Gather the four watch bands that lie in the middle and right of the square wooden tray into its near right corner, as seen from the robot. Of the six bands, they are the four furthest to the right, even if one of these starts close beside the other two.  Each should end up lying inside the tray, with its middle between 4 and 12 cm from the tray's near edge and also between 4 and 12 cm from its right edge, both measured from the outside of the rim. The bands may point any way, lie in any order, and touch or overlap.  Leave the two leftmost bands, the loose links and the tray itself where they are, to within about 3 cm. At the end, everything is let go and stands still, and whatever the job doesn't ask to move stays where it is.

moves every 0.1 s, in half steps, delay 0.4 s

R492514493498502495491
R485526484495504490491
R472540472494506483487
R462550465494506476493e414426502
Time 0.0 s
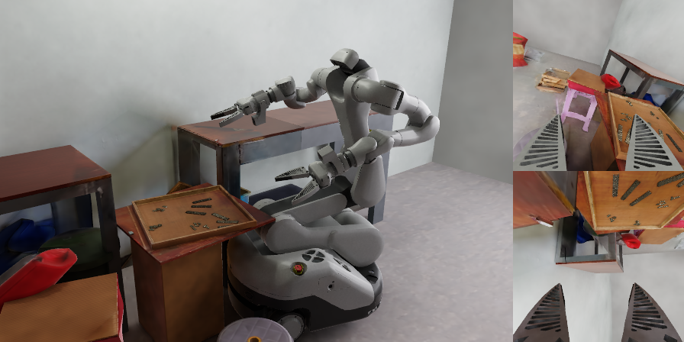C520 R451618725412532465537500407119e548625826 L522657625410533473461465586119e672616692

R452546467495508475488e401408497
R447538472495508473492
R440514473499508474488
R440506467500506472493e405516428
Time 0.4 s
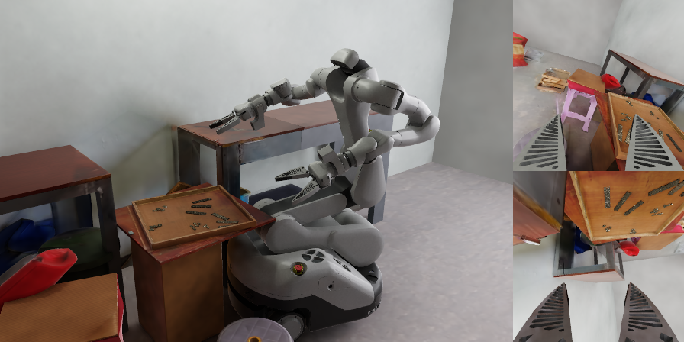C520 R449629721416542466534492406103e541620825 L522657625410533473461465586119e672616692

R446504456501502468488e400484431
R447496459503500469492
R446490467506502468488
R447486470508502467492
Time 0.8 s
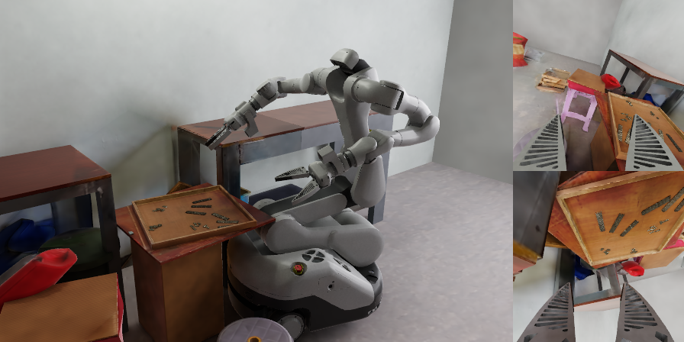C520 R443646716428563470526485405086e523611820 L522657625410533473461465586119e672616692

R452482469514502467488e411392422
R455478466516502468492
R462472465522506470488e423370386
R472478466528506470492e437368366
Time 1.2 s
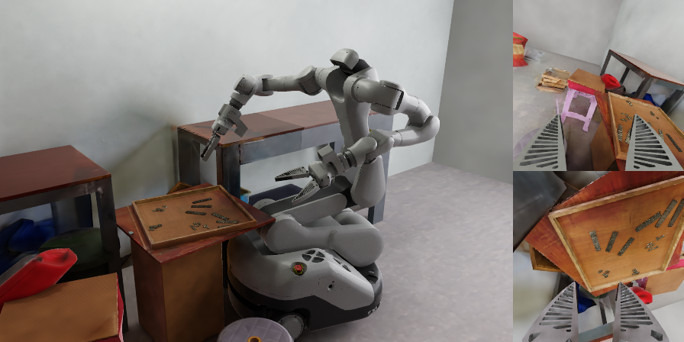C520 R439659710454585476519483403066e504602805 L522657625410533473461465586119e672616692

R478470466531506475488
R488476468531508480492
R501496475533506485494
R503502474534504489500
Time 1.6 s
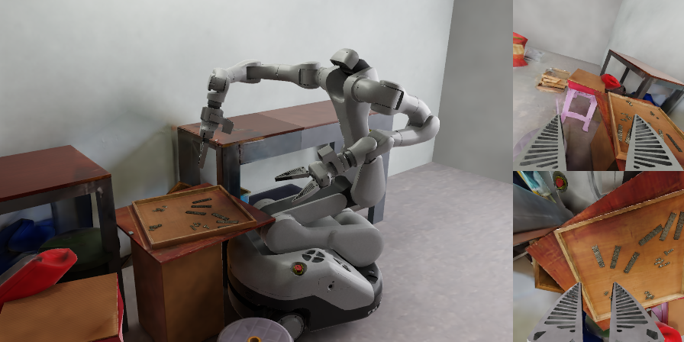C520 R437664708477597491512494401051e492586789 L522657625410533473461465586119e672616692

R508524473527496497500
R504536467519486505500
R512574485504478501500
R505594493489470500500
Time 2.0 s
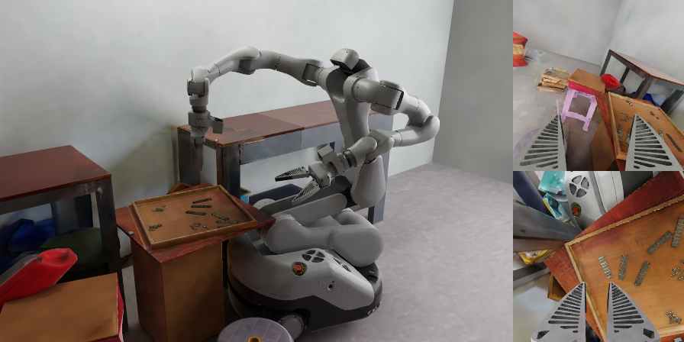C520 R439667707499598518504518402039e487570758 L522657625410533473461465586119e672616692

R504588508479466499500e493462547
R501574513473464498500e491458565
R501552513473466498500
R503542514474472497500
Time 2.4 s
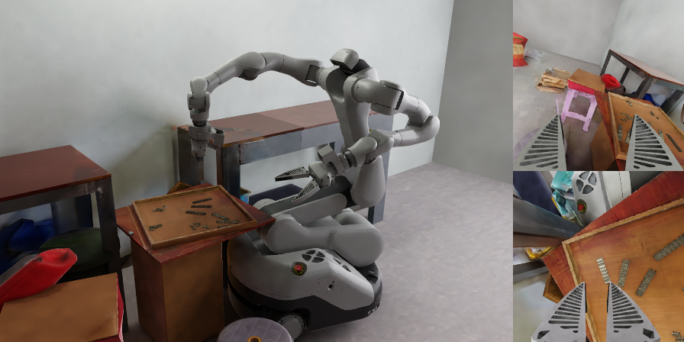C520 R438679702492597521518522404039e489570747 L522657625410533473461465586119e672616692

R502526511482482497500
R501514509488492498500
R497504503494496500500
hold
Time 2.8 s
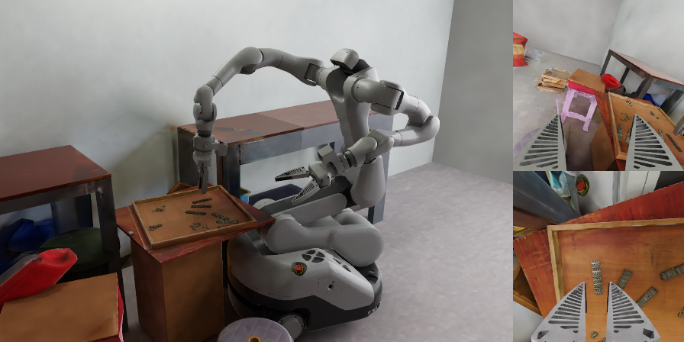C520 R438691703490599503540506408039e487566756 L522657625410533473461465586119e672616692

R497498497
R497496497
R497496497
hold
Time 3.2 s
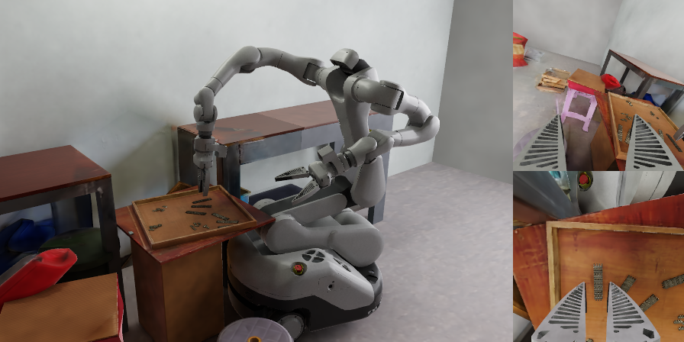C520 R439695705492600495546499411039e487566763 L522657625410533473461465586119e672616692

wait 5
R499510497503500499488
R497518497503500497488
R505532498502498494495
R510540495503498492500
R509534499
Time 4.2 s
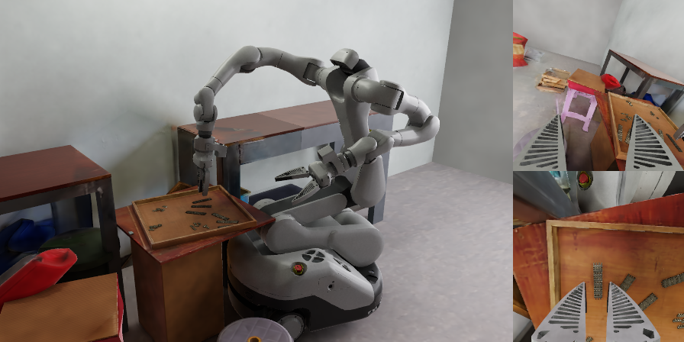C520 R437694704491599495546500411031e487567762 L522657625410533473461465586119e672616692

R511524498
R511516500
R509514499
R506512500
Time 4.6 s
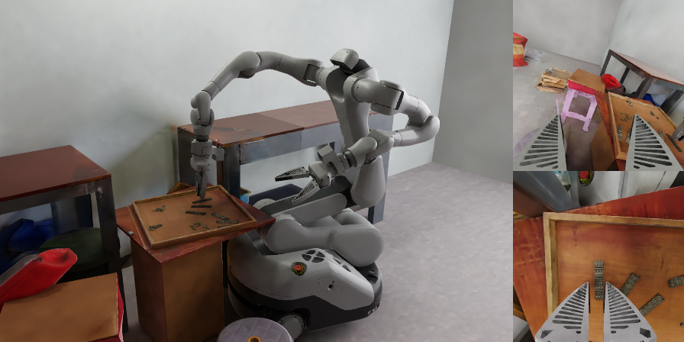C520 R436699704493600496546500411025e487571759 L522657625410533473461465586119e672616692

R506510500
R507508498
R505506498
R505506498
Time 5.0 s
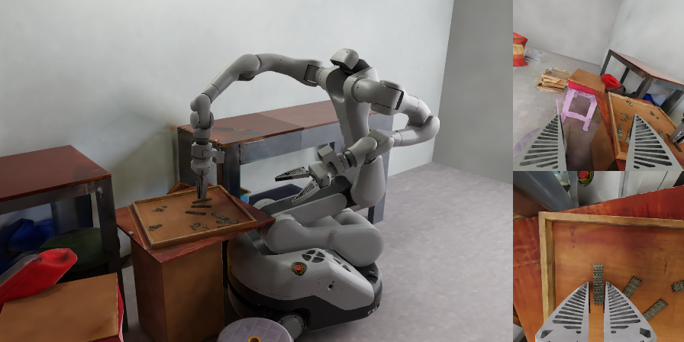C520 R437701704494600497546500411025e487574758 L522657625410533473461465586119e672616692

R504504500
R504504500
R504504500
R504502500
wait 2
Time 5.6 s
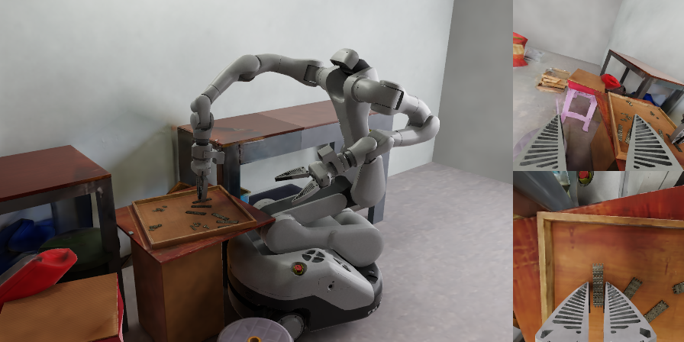C520 R437702704494600497546500411025e486574757 L522657625410533473461465586119e672616692

hold
R500500500500500500486
R500500500500500500486
R500500500500500500494
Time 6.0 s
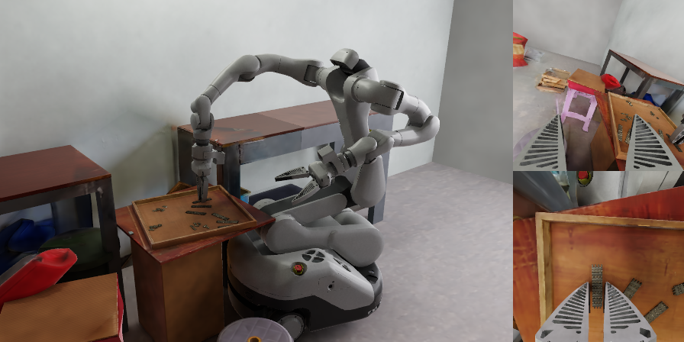C520 R438702704494600497546500411025e486574757 L522657625410533473461465586119e672616692

hold
hold
hold
R500486500500500500506
R500470500
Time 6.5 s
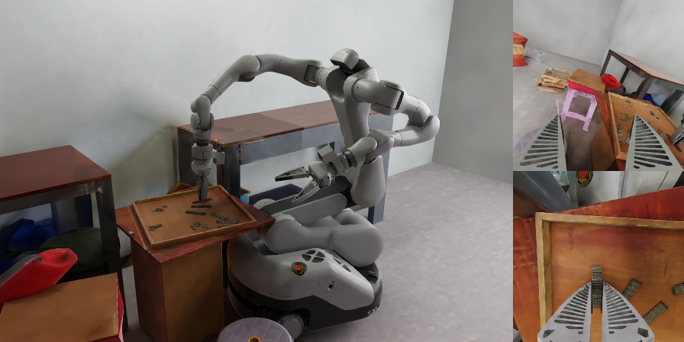C520 R438702703494600497546500411016e487573758 L522657625410533473461465586119e672616692

R500448504
R501436509
R499454508
R496478505
R497494503
R499496504
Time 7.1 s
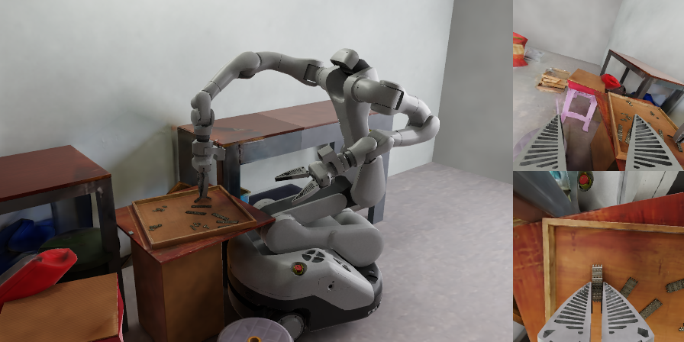C520 R439695704495600497547500411016e487570759 L522657625410533473461465586119e672616692

R499496504
R499496502
hold
R499500504
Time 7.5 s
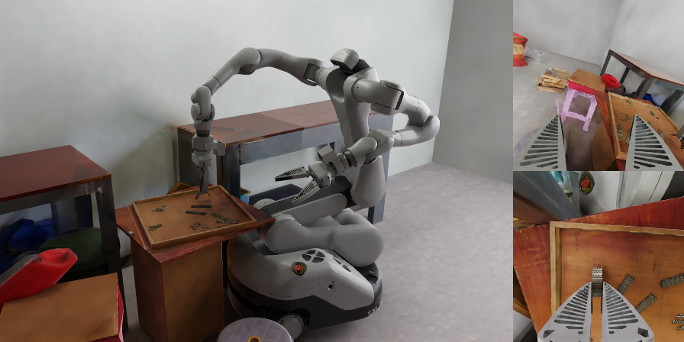C520 R439693704494600497547500412016e487567760 L522657625410533473461465586119e672616692

hold
hold
hold
hold
R502500507500514500500
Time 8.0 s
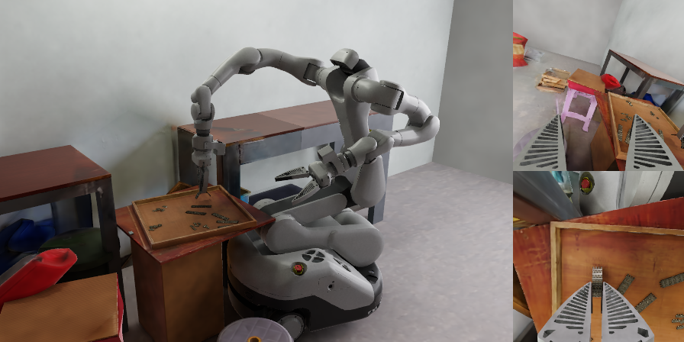C520 R438693705494600497546500411016e487567760 L522657625410533473461465586119e672616692

R504500512501528498500
R503498520501550496500
R507498528502566494500
R506498534502572494500
R505498534504572495500
R502506529503556497500
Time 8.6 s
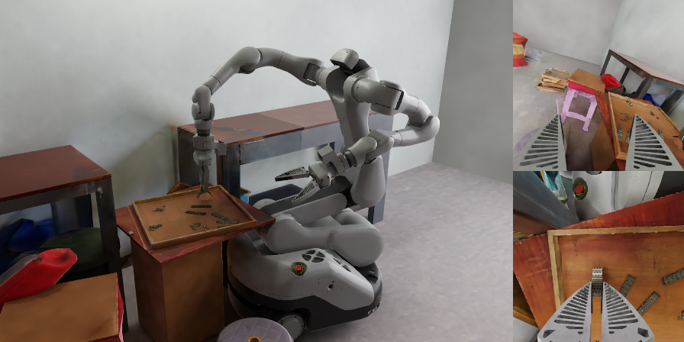C520 R440693707496600498533499406016e487566762 L522657625410533473461465586119e672616692

R501514522503540499500
R500526513502520501500
R498534506500506500500
R503536503
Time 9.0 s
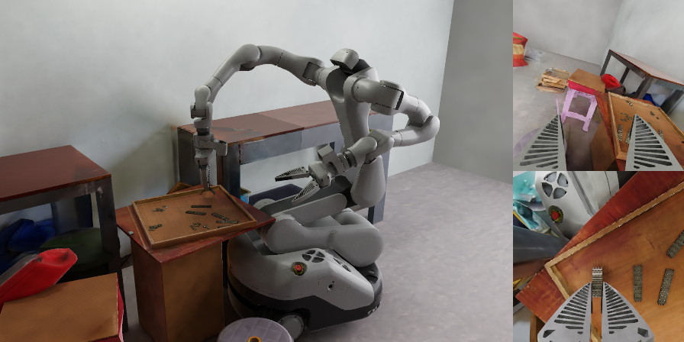C520 R444693714501600501481501402016e487564768 L522657625410533473461465586119e672616692

R503532503
R504522501500500500514
R504514501502500501510
R501508503502500501506
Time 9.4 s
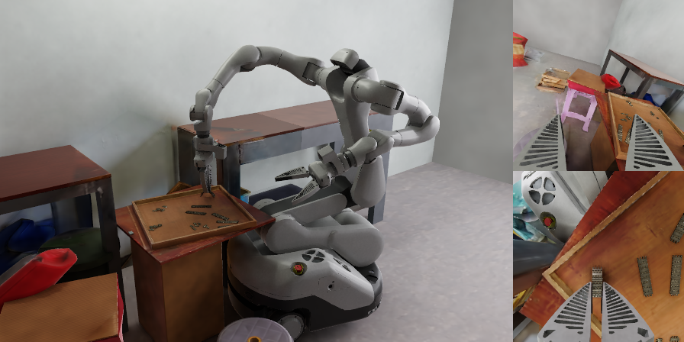C520 R443697716501600501472501404016e487565769 L522657625410533473461465586119e672616692

R501508503
R501506503
R501506503
R499504502
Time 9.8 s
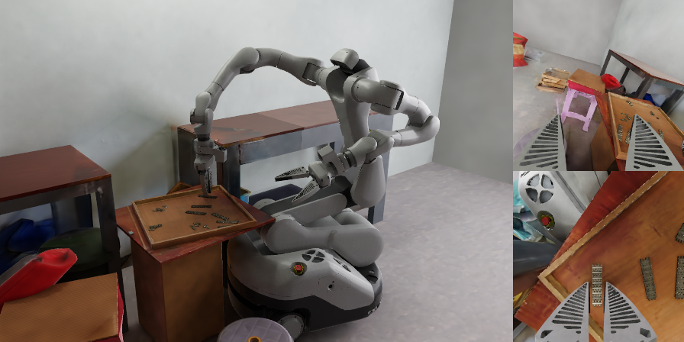C520 R443700716501600501473501404026e487567769 L522657625410533473461465586119e672616692

hold
hold
hold
hold
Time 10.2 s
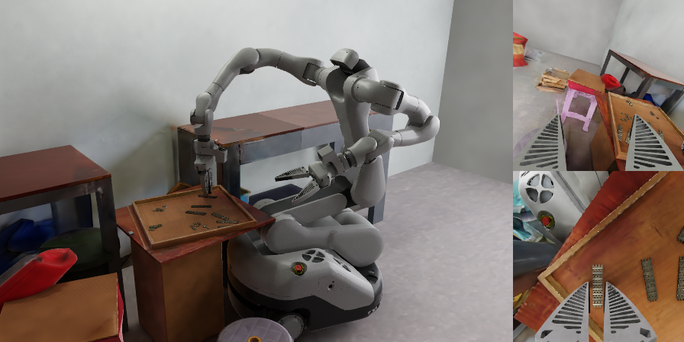C520 R444700716501600501473501404026e487567768 L522657625410533473461465586119e672616692

R496480475499494502500
R492460448500486504500
R485464407499476508500
R481480384500472511500
R492516401502474507500
R499542423500478504500
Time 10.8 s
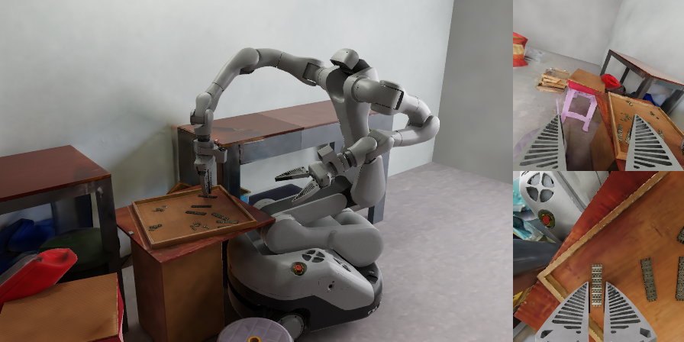C520 R443699714500600502475502403026e487568766 L522657625410533473461465586119e672616692

R506532460500488500500
R511514481
R507502494
R507500494
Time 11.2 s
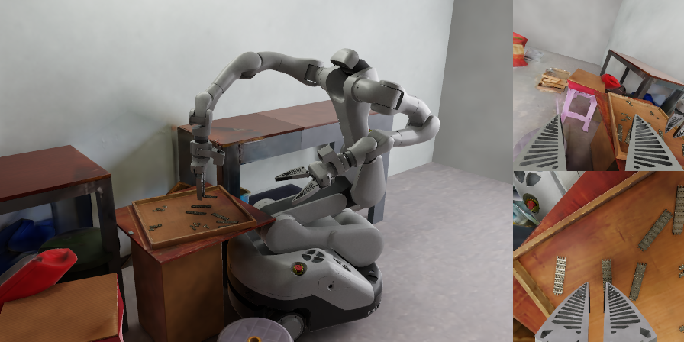C520 R438698694492600502492501400026e487572753 L522657625410533473461465586119e672616692

R507498494
R506498496
R503498497
hold
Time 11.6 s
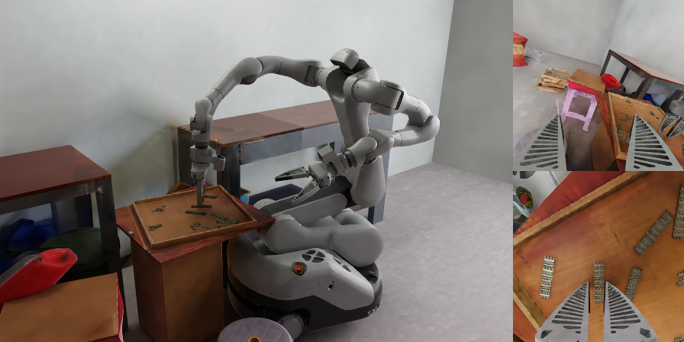C520 R438700692492600502494501400026e488576750 L522657625410533473461465586119e672616692

hold
hold
hold
R501506498
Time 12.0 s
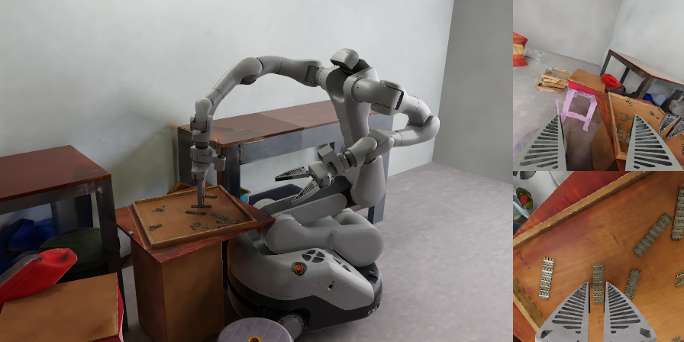C520 R439700691493600502495501400026e488576750 L522657625410533473461465586119e672616692

R501512498
R503514499
R501512498
R498510499
R498508499
R500504500
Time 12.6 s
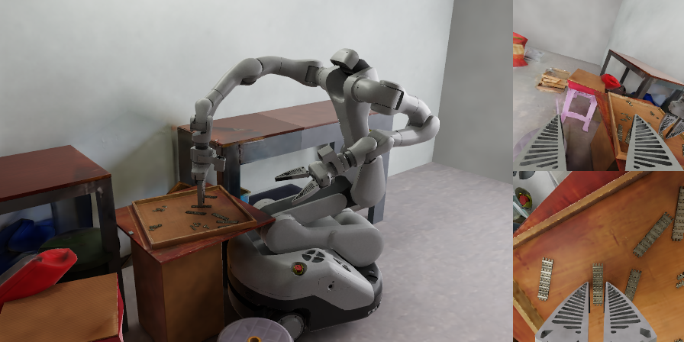C520 R439701691493600502494501400026e488577749 L522657625410533473461465586119e672616692

hold
hold
R496502500
R496502500
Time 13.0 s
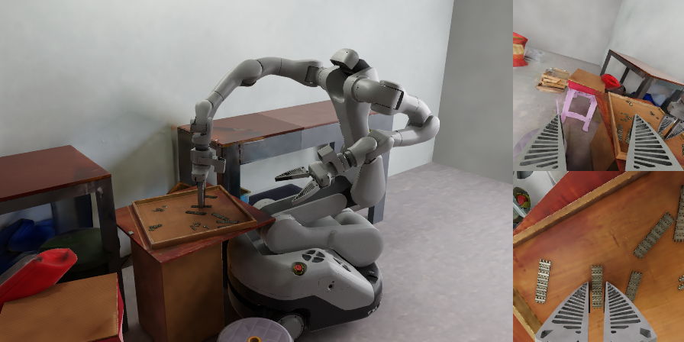C520 R439702691493600501494501400026e488578749 L522657625410533473461465586119e672616692

hold
hold
R499500502500502500486
R499500502500502500486
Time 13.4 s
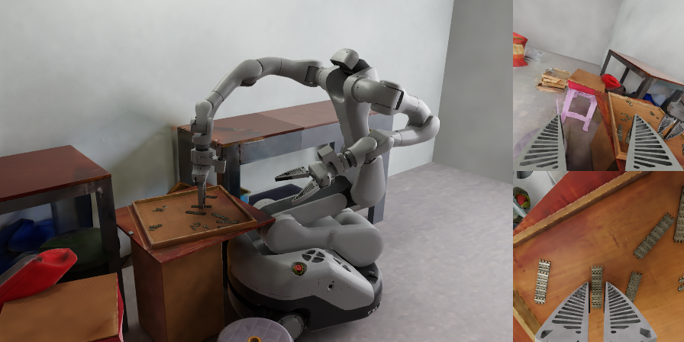C520 R439702691493600501495501400026e488578749 L522657625410533473461465586119e672616692

R500500500500500500494
R500500500500500500496
R500500500500500500496
hold
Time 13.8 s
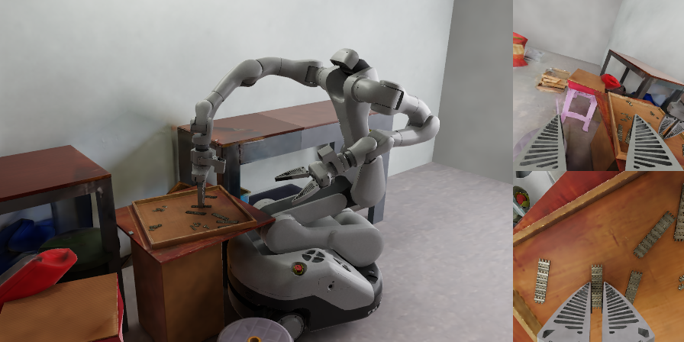C520 R439703691493600501494501400017e488578749 L522657625410533473461465586119e672616692

R500484500500500500505
R500470500
R498448506
R498436510
R495454507
R493480502
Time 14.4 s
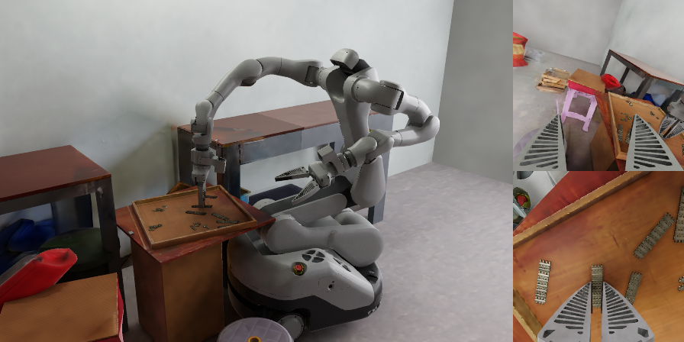C520 R440702691493600502494501400016e488577750 L522657625410533473461465586119e672616692

R498494499
R498494499
R498494499
R496494500
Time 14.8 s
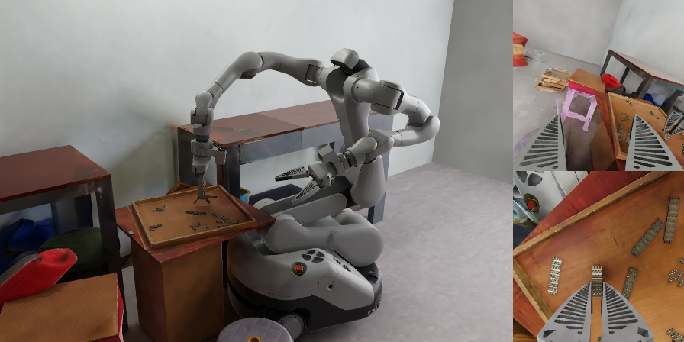C520 R440694692493600501495501400016e487570752 L522657625410533473461465586119e672616692

R497496501
hold
hold
hold
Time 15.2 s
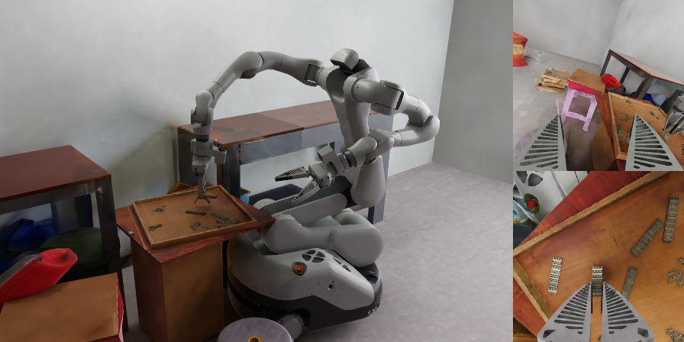C520 R440693692493600501494501400016e487570752 L522657625410533473461465586119e672616692

hold
R506500524500512496500
R510500547499526491500
R506508564500532489500
R506514564500532489500
R502526541500518494500
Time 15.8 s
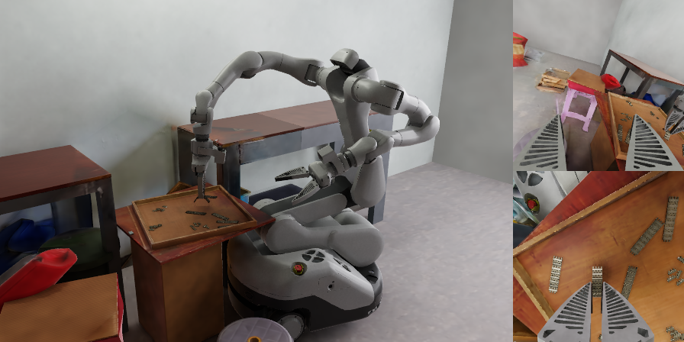C520 R440693693494600501493501400016e487570753 L522657625410533473461465586119e672616692

R498534516
R502536505
R504534506
R500522504502500501514
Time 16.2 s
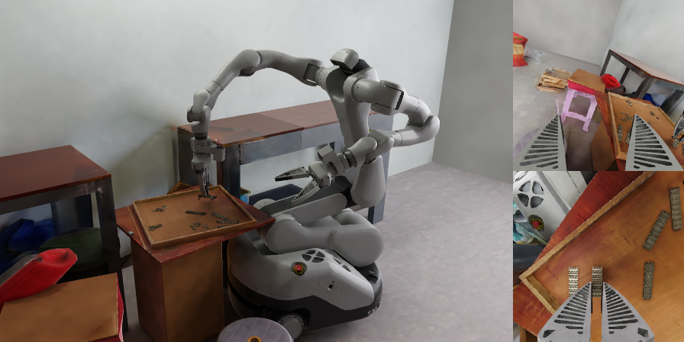C520 R442694703501600501474501403016e487569760 L522657625410533473461465586119e672616692

R500516504502500501510
R500510504502500501506
R500508506
R500508506
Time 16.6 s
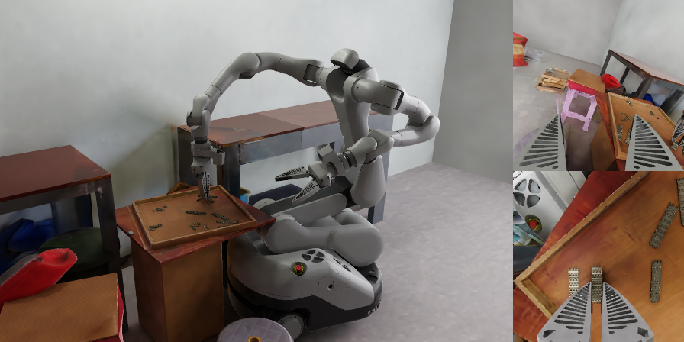C520 R443699704502600501473501404018e486572760 L522657625410533473461465586119e672616692

R500508504
R499506502
hold
hold
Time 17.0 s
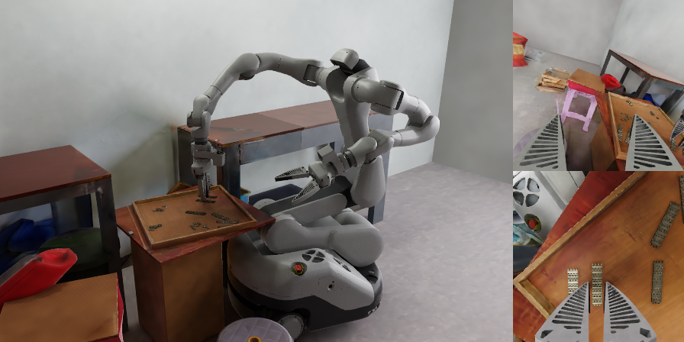C520 R443700704501600501472502404026e486573760 L522657625410533473461465586119e672616692

hold
hold
R496482482500500504500
R492466465501500509500
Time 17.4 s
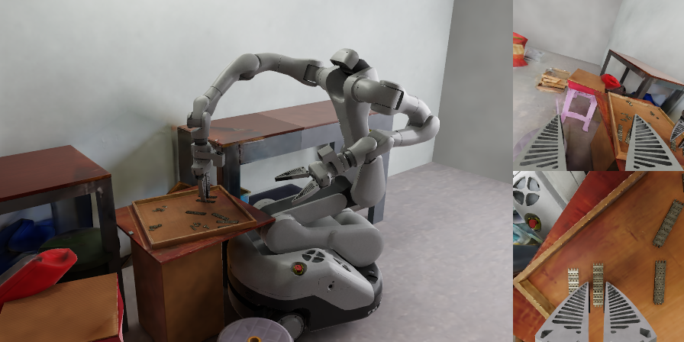C520 R442701704501600502472502404026e486573759 L522657625410533473461465586119e672616692

R481462431503498516500
R476468404504498523500
R476484391505498525500
R478496394506500524500
R488522417505500517500
R498538437504498512500
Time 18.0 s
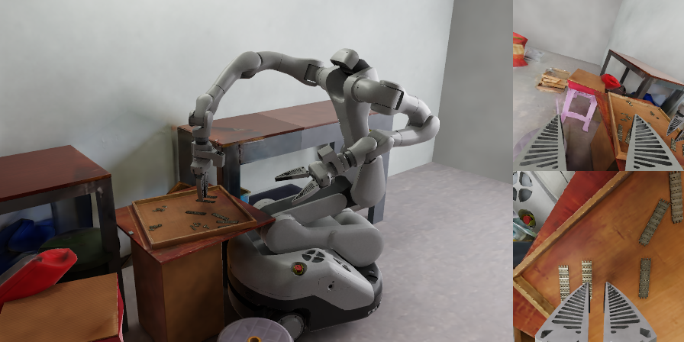C520 R440697697493600504473502404026e487571754 L522657625410533473461465586119e672616692

R503526469502498505500
R509510486
R504500495
R504500495
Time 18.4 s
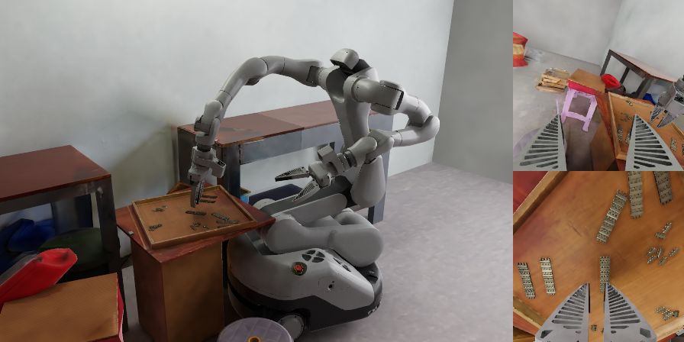C520 R434697679478597508472501404026e491575739 L522657625410533473461465586119e672616692

R503500497
R503498497
R503498497
hold
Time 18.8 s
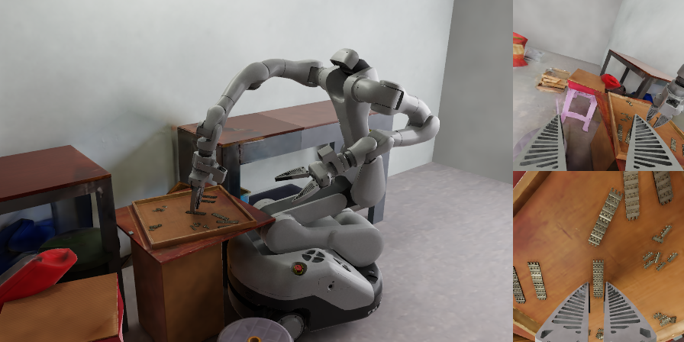C520 R434699677476597508473502404026e492579735 L522657625410533473461465586119e672616692

hold
hold
R500506500
R501512498
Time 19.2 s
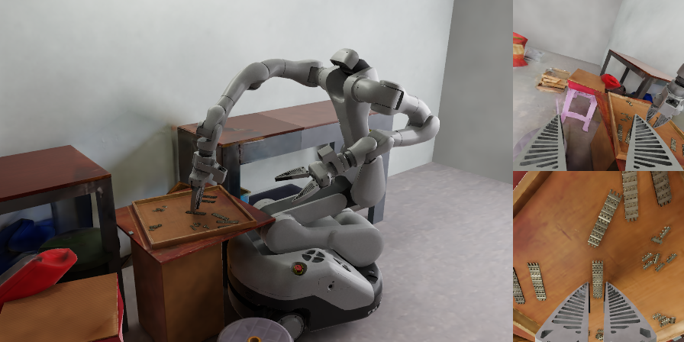C520 R434699676477597508473502404026e492579735 L522657625410533473461465586119e672616692

R501514498
R503512499
R503510499
R500508500
R498504499
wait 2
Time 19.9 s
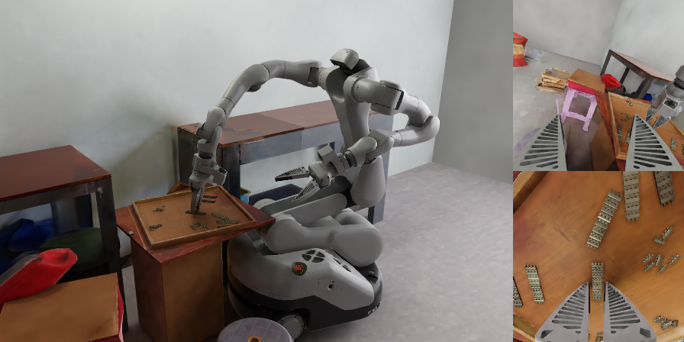C520 R435701676477597508473502404026e492581735 L522657625410533473461465586119e672616692

hold
hold
hold
hold
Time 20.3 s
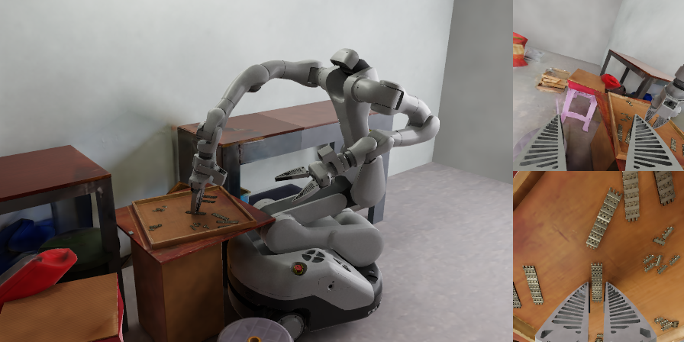C520 R435702676477597508473501404026e492581735 L522657625410533473461465586119e672616692

R499502502500500500486
R499502502500500500486
R499502502500500500494
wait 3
R499486502500500500506
R501470503
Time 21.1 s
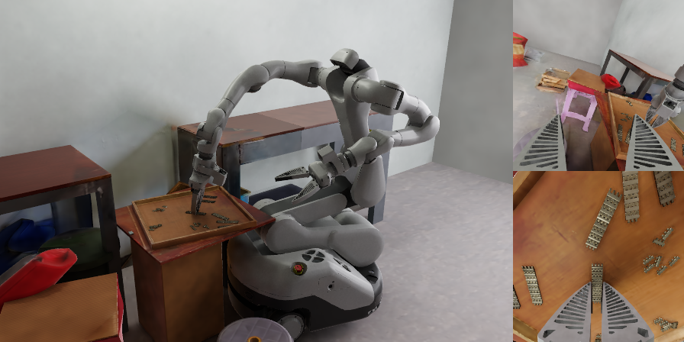C520 R435702676477597508473501404016e492581735 L522657625410533473461465586119e672616692

R500448506
R498434510
R494452504
R494476498
R500490496
R500492494
